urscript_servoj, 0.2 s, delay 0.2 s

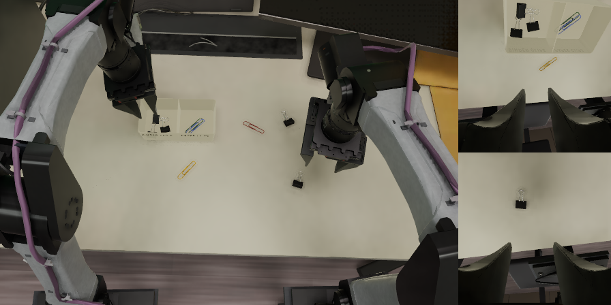R joints 9 89 71 -67 2 23, 251 -180 119, 10 -2 -99, -23 -97 0, 51. L joints -9 110 100 -73 9 -19, 348 139 137, 9 -17 -98, 16 -97 18, 27. Camera 2 11 818, 35 -3 -93, -2 -100 3
servoj([0.1633, 1.5489, 1.2347, -1.1667, 0.0351, 0.3978]) # right
rq_move(106) # right
servoj([-0.1565, 1.9284, 1.7423, -1.2720, 0.1499, -0.3346]) # left
rq_move(177) # left

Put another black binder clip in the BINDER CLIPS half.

servoj([0.2139, 1.7246, 1.0316, -0.9093, -0.0005, 0.5717]) # right
rq_move(109) # right
servoj([-0.0038, 1.5968, 1.7672, -1.4036, 0.0604, -0.0613]) # left
rq_move(179) # left
